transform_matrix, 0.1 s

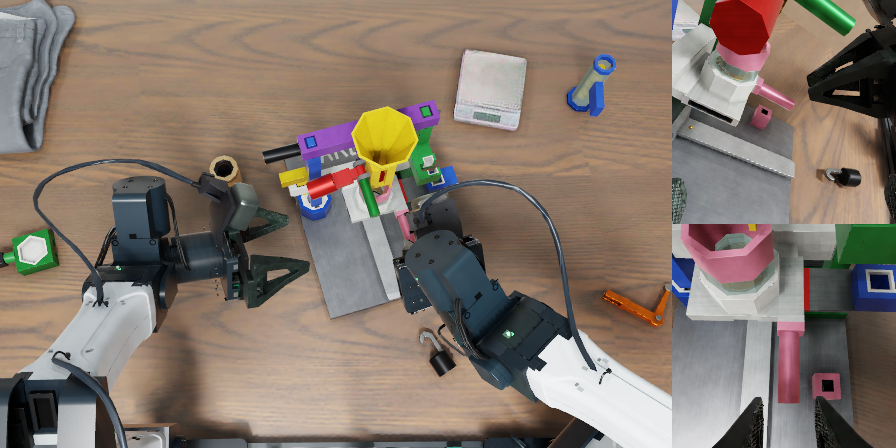R 268 -68 129, 68 22 -70, 31 -95 0, 25. L 264 95 150, 22 -94 -25, -81 -32 49, 90. Camera 22 38 925, 33 0 -95, 0 -100 0
right matrix: 0.665 0.309 0.680 0.268 0.219 -0.951 0.217 -0.068 0.714 0.004 -0.700 0.129; gripper: 0.025
left matrix: 0.546 -0.808 0.221 0.264 -0.094 -0.321 -0.942 0.095 0.832 0.494 -0.251 0.150; gripper: 0.090

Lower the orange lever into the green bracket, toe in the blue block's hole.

right matrix: 0.664 0.285 0.691 0.264 0.190 -0.958 0.212 -0.070 0.723 -0.010 -0.691 0.133
left matrix: 0.546 -0.808 0.221 0.264 -0.094 -0.321 -0.943 0.095 0.833 0.494 -0.251 0.150; gripper: 0.091
